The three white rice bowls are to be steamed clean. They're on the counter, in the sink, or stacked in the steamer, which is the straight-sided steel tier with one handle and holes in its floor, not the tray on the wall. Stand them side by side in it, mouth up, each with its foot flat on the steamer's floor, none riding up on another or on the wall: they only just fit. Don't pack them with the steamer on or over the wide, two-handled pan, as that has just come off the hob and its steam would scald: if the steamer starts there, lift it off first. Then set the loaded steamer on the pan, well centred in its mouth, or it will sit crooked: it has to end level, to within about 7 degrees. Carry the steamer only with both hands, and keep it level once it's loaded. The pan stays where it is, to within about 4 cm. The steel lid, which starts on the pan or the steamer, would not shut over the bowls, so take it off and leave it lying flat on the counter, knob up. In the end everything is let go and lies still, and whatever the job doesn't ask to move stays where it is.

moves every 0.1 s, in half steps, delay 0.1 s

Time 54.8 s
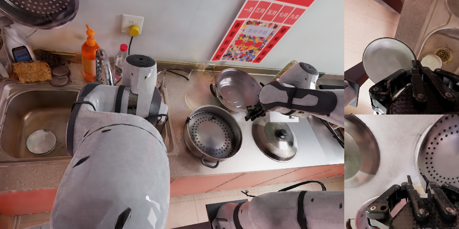C556 R645690375500600500401500484026e632559276 L520684329509598484457519588005e493561238

L618500551500522500495
L615502560500522502495
L612502568500522502495
L606502577500520502495
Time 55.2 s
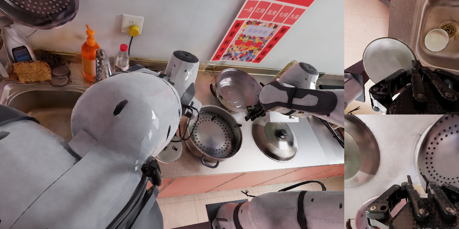C556 R645690375500600500401500484026e632559276 L546684340507598483473519595005e488562262

L602504579500520502495
L599504584499522504495
L599504588499522504495
L597504590499520504495
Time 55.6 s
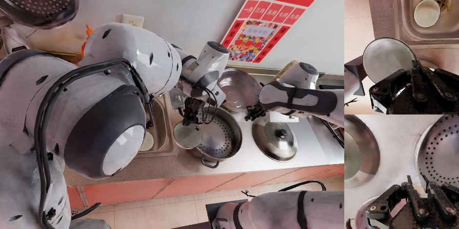C556 R645690375500600500401500484026e632559276 L568685357504598482490519598005e487574292

L597504588500520502495
L588502581501520504495
L579502574501518504495
L550514547499512504495
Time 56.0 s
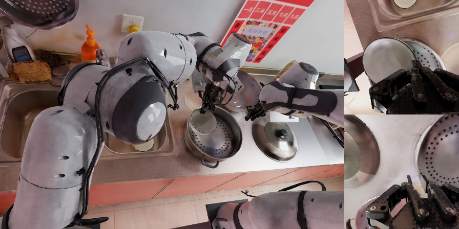C556 R645690375500600500401500484026e632559276 L588687374501598481505519598005e499593309

L524528528
L503520510
L499502506
L500492500
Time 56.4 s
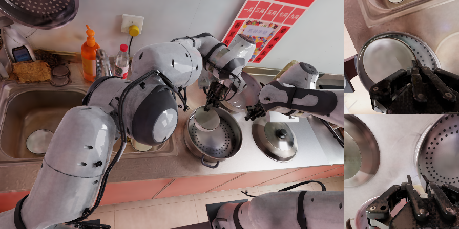C556 R645690375500600500401500484026e632559276 L593691379499598480508520598005e507603313

hold
hold
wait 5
L506522501
L510546501
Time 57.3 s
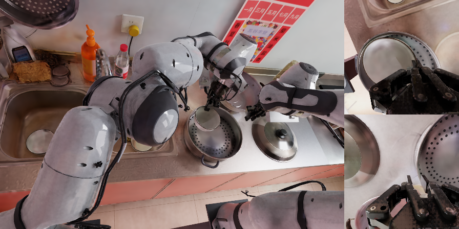C556 R645690375500600500401500484026e632559276 L593691379499598481508519598005e507604313

L512564502
L506562503
L501538504
L502526502
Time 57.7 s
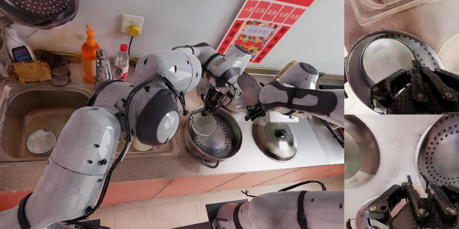C556 R645690375500600500401500484026e632559276 L594703379498598481508519598005e509608315

L502520500
L502524500
L500516500500502498517
L500508500502502498517
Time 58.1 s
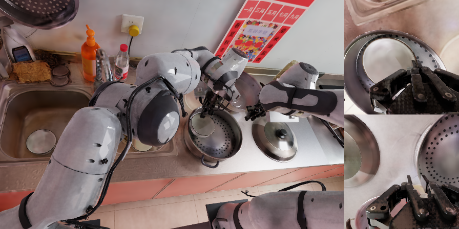C556 R645690375500600500401500484026e632559276 L595706379499598481508519598006e509610315

L500508500502500500516
L500502500500500500507
hold
hold
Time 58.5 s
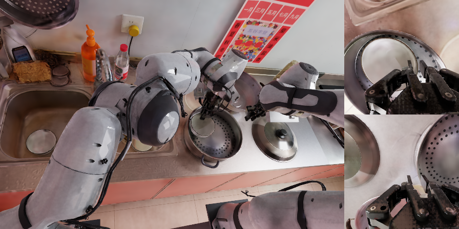C556 R645690375500600500401500484026e632559276 L595707379499598482509518598022e509609315

hold
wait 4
R509498481 L496474499
R520496460 L492448499
R525494449 L461442478500498500512
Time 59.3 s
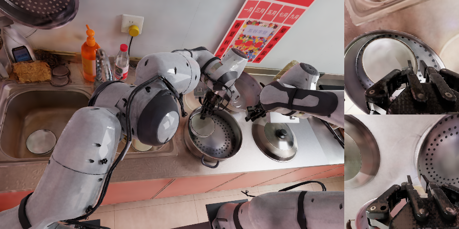C556 R646690372499600499401499484026e632559275 L594705379499598481509519598022e507607314

R522496455 L434458454500496500512
R511500477 L403490430500496500509
R505502495 L390500420500496500500
L389502414500496498500
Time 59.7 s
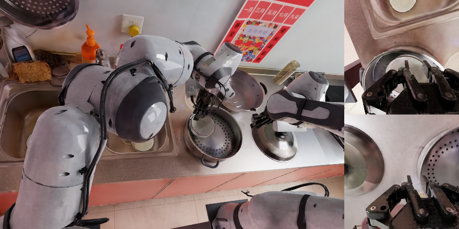C556 R650689365499600500401499484026e633559266 L579697370499598481506519598034e496591308

L390500416502496498500
L388498418502494500500
L390500416
L390500418500496498500
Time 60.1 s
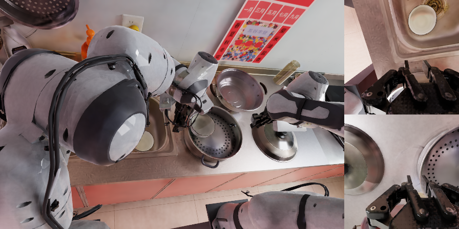C556 R650690365499600500401499484026e633559267 L556697353499598481503519598034e485573291

L390500418
L390500418502496498500
L392498418502494500500
L387500424
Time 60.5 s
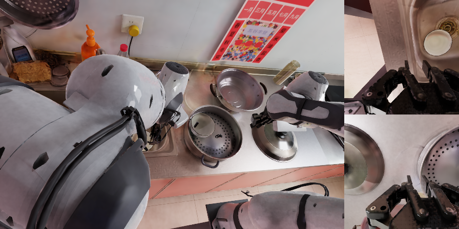C556 R650690365500600500401500484026e633559267 L532697336501598481500519598034e486562266

L382500433502496498500
L376500446500494498500
L373500456
L370504474500496500500
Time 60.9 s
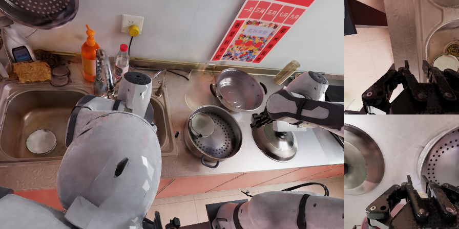C556 R650690365500600500401500484026e633559267 L507697323502598481496519598034e492561243

L364508487
L365522510500496502500
L373532527
L386550551500496500500
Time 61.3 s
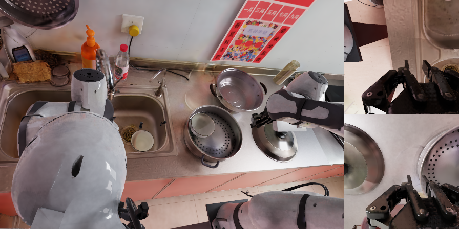C556 R650690365500600500401500484026e633559267 L476701323502598482493518598034e486561246

L394558564
L401562571498496500500
L403562571
L401560571500496502500
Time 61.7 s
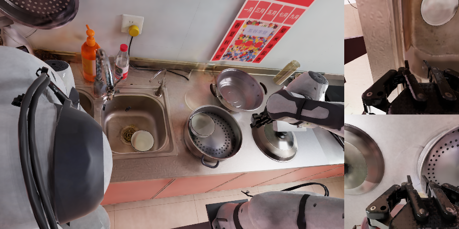C556 R650690365500600500401500484026e633559267 L457712335504598482490519598034e471562267

L402560569
L404560569500496502500
L403562573
L412566565498496500500
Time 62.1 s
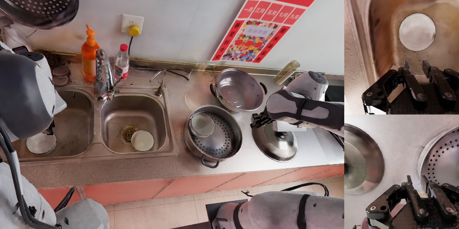C556 R650690365500600500401500484026e633559267 L436725350504598482486518597034e453573285

L422568556
L455560532
L484554514
L502528502
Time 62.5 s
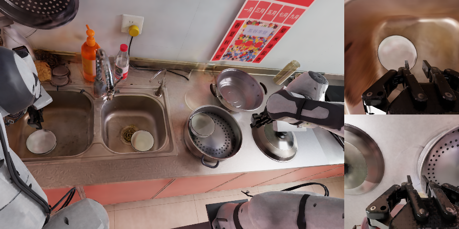C556 R650690365500600500401500484026e633559267 L423740360505598481485519597034e442586297

L497506504
L496494501
L500496498
hold
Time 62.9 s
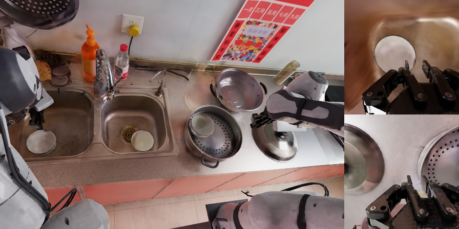C556 R650690365500600500401500484026e633559267 L422741360505598482485519597034e441588299

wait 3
L500522498
L499544496
L498558500
L495552503
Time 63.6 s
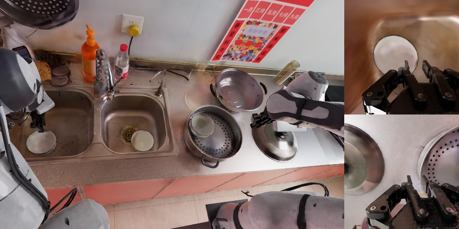C556 R650690365500600500401500484026e633559267 L423746359505598481485519597034e440590301

L497536504
L498530502
L498520502502498500466
L495508503502498500466
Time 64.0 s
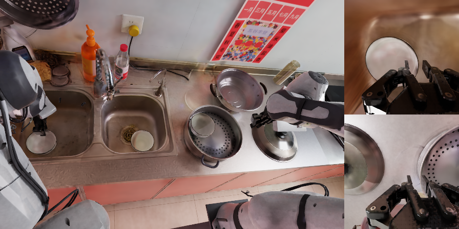C556 R650690365500600500401500484026e633559267 L423754359505598482485519597030e438596304

L495500503500500500470
L498500502500500500479
L500502500500500500488
L500502500500500500495
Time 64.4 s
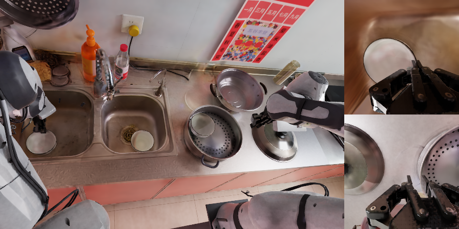C556 R650690365500600500401500484026e633559267 L422754359505598482484519597005e438596304

L500502500500500500495
L502474500500500500495
L506448499
L509406495
L509386491
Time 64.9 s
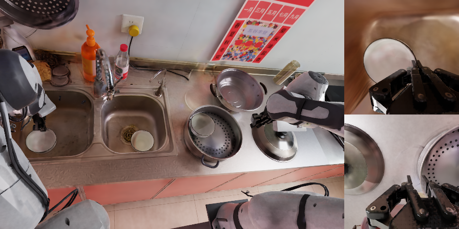C556 R650690365500600500401500484026e633559267 L423747360504598482484518597005e440591301

L512384488
L518390486
L536398477500498498495
L547400466500496498495
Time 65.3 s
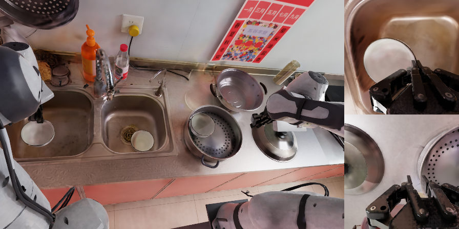C556 R650690365500600500401500484026e633559267 L426724358504598482484518597005e449576289

L570412447500492500495
L585420437498490500495
L599432429500488500495
L598436431500488500495
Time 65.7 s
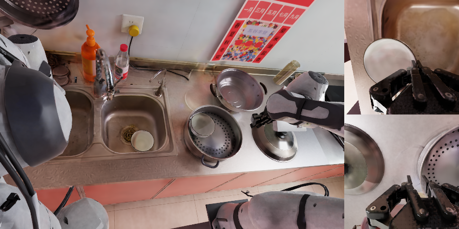C556 R650690365500600500401500484026e633559267 L441706347506598482478519596005e464564273

L599442429500488500495
L602442431500488500495
L607444440500486500495
L611446445500486500495
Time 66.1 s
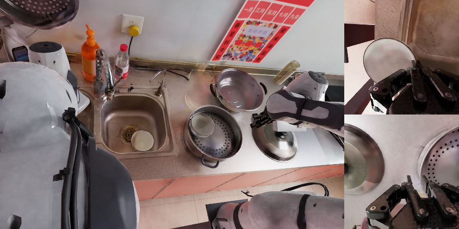C556 R650690365500600500401500484026e633559267 L463694333507598483469518593005e483560252

L618452462500488500495
L623458471500488500495
L629468488500486500495
L630474498500486500495
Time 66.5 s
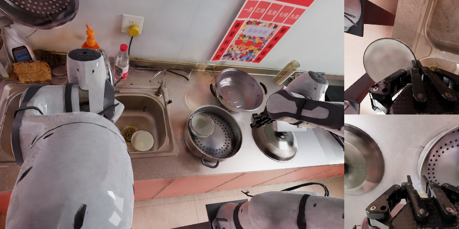C556 R650690365500600500401500484026e633559267 L489685326508598484460518590005e493562233

L629480514498488500495
L630482522498488500495
L629488534498486498495
L628492538500486498495
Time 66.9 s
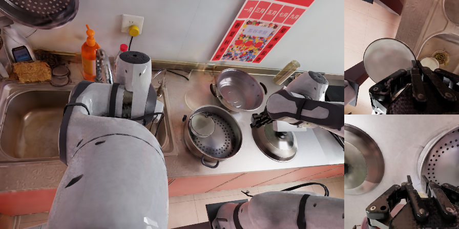C556 R650690365500600500401500484026e633559267 L520681329510598485450518585005e493562235

L625494544500488500495
L625494548500488502495
L619496559498488502495
L616500565498488500495
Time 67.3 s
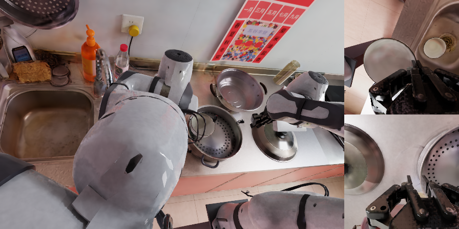C556 R650690365500600500401500484026e633559267 L543680337511598486444518581005e491561251

L613502572498488500495
L611504574500488500495
L608504580500488502495
L608504582500488502495
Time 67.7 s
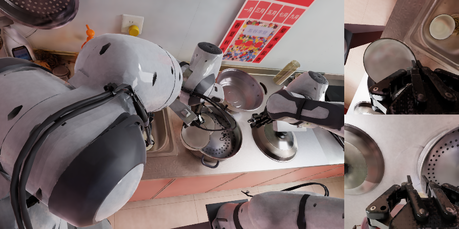C556 R650690365500600500401500484026e633559267 L567681351514598486437520575005e486567281

L606502583499488504495
L606502583500488502495
L606502581500488502495
L606504583500488502495
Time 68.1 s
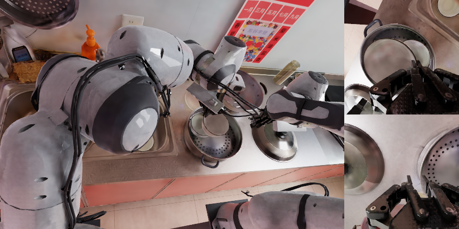C556 R650690365500600500401500484026e633559267 L590683368515598487430520569005e494584302

L593504575500490502495
L583504568500490502495
L548518545500494502495
L523530525
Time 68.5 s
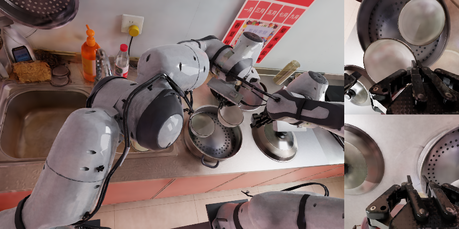C556 R650690365500600500401500484026e633559267 L609686382515598488425519563005e509602311

L503520508
L499498506
L500488502
L498492500
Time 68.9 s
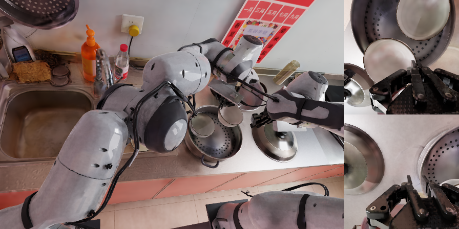C556 R650690365500600500401500484026e633559267 L611689384514598488425519563005e513608312

L498496500
hold
hold
hold
hold
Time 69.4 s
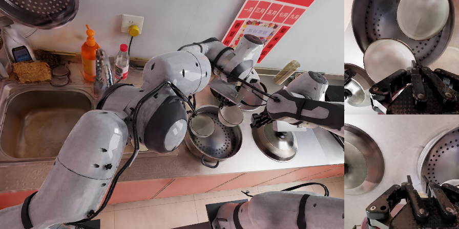C556 R650690365500600500401500484026e633559267 L611689384514598488425519563005e513608312

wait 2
L502524498
L506546497
L508564501
L506562503
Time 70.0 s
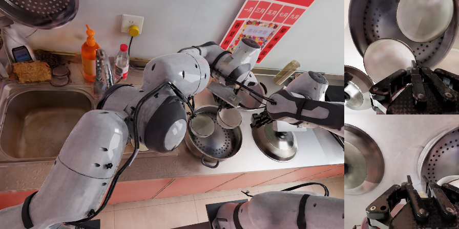C556 R650690365500600500401500484026e633559267 L611695383514598487425519563005e513609313

L501540504
L499526504
L501520504
L502524502
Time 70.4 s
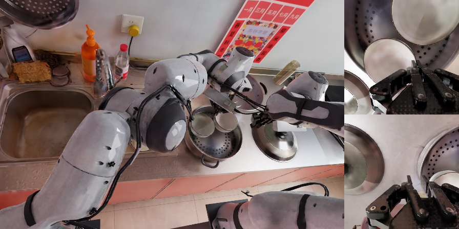C556 R650690365500600500401500484026e633559267 L611703383515598487424519563005e514613314

L504516503502500498517
L501506504502500498517
L498502502502500500516
L498502500500500500507
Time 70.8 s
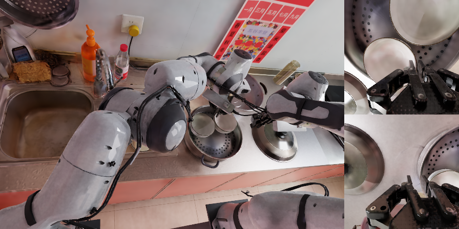C556 R650690365500600500401500484026e633559267 L612705383515598488425519563022e514613314

hold
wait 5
L494474503500498500500
L485448504500496500500
L445444504500484502512
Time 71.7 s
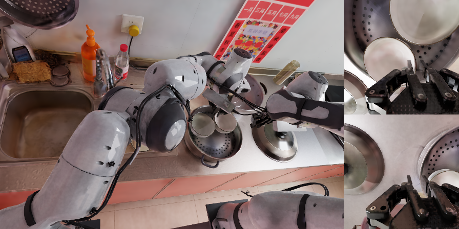C556 R650690365500600500401500484026e633559267 L611703384516598489424519562022e512611314

L411460502500472502512
L376490503500464500509
L367500502500460498500
L366508493500458500500
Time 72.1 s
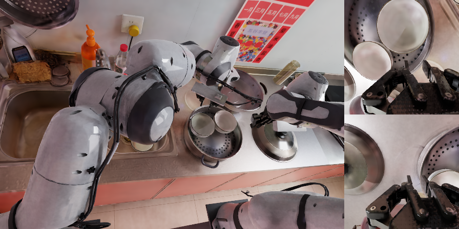C556 R650690365500600500401500484026e633559267 L587696386517598493410519539034e499593309

L370512490500456500500
L376526475502454500500
L380538465502452498500
L393556445502454500500
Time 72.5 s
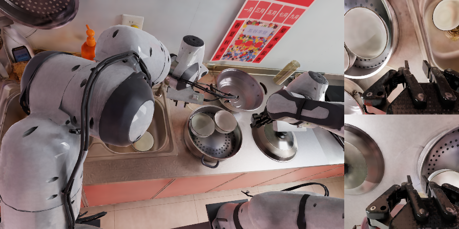C556 R650690365500600500401500484026e633559267 L559701382519598499402519505034e488580301

L401564440502454500500
L417572430502456500500
L421576426502458498500
L424578425500458500500
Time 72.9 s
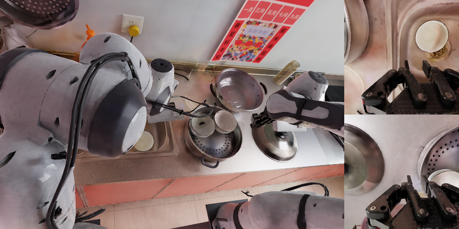C556 R650690365500600500401500484026e633559267 L541714370518598505405519475034e484575295

L423578427502458500500
L432578436502464500500
L442584441502468500500
L470574470500480500500
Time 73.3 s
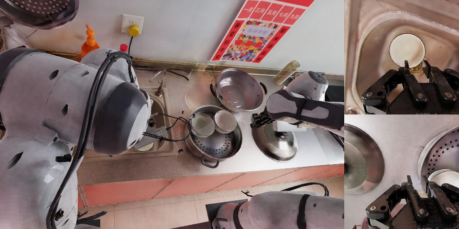C556 R650690365500600500401500484026e633559267 L523733353515598510418518445034e485577297

L493560491502494500500
L505528505
L501508504
L502496502
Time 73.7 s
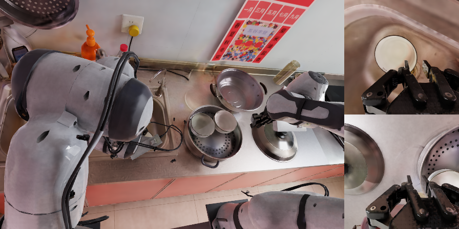C556 R650690365500600500401500484026e633559267 L522741352515598512420519443034e488582303

L502498498
L503500496
hold
hold
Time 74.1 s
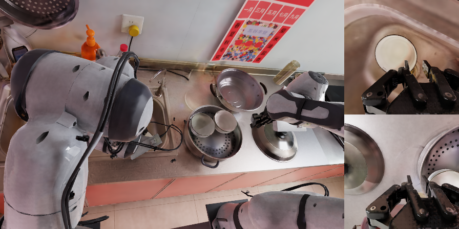C556 R650690365500600500401500484026e633559267 L522741352515598512420519443034e488582303

hold
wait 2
L502522500
L500544500
L499556504
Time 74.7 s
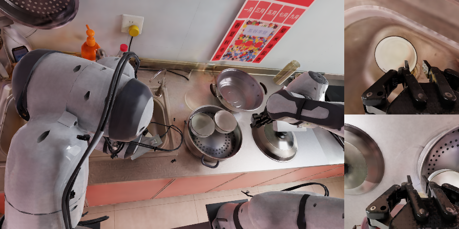C556 R650690365500600500401500484026e633559267 L523745352515598511420518443034e488585305

L499552504
L499536504
L500532502
L499518504502500500466
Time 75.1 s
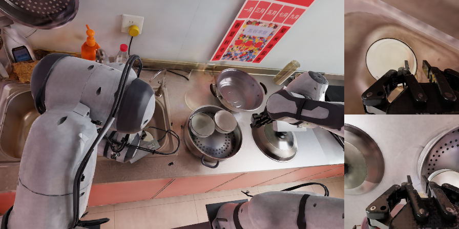C556 R650690365500600500401500484026e633559267 L523753352515598511420518443034e490591311

L499508504500500500466
L500500502500500500469
L498500500500500500478
L498500500500500500488
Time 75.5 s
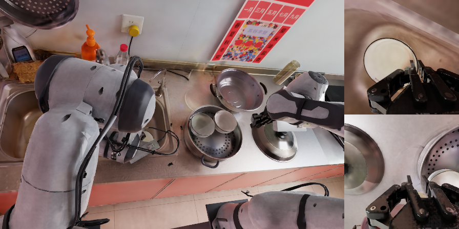C556 R650690365500600500401500484026e633559267 L523754352515598511420518443009e490593312

L498500500500500500495
L498500500500500500495
L498474500500500500495
L498448500
